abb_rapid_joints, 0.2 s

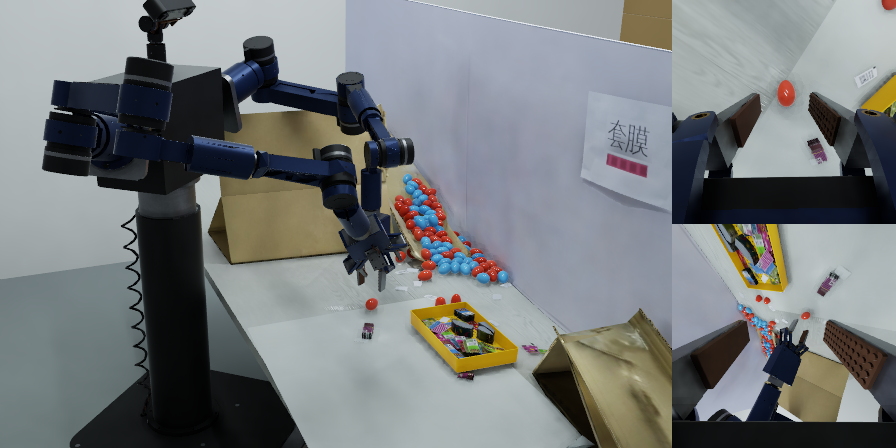R joints -3 45 -76 -34 -47 -105, 534 -111 207, 2 74 -68, -81 -38 -44, 71. L joints 1 86 -47 83 -77 48, 453 80 69, 0 6 -100, 97 -25 -2, 51. Camera 982 -1614 868, -32 88 -34, 94 34 0
T_ROB_R: MoveAbsJ [-3.2,44.7,-76.0,-34.1,-47.5,-105.4], vmax, fine, tool0;
T_ROB_R: g_MoveTo 71.0;
T_ROB_L: MoveAbsJ [1.4,86.4,-46.6,83.3,-77.1,48.3], vmax, fine, tool0;
T_ROB_L: g_MoveTo 50.7;

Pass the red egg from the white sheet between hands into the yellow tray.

T_ROB_R: MoveAbsJ [-5.1,55.4,-57.1,-26.6,-61.6,-111.4], vmax, fine, tool0;
T_ROB_R: g_MoveTo 70.4;
T_ROB_L: MoveAbsJ [1.3,86.4,-45.8,82.9,-77.1,48.6], vmax, fine, tool0;
T_ROB_L: g_MoveTo 50.1;
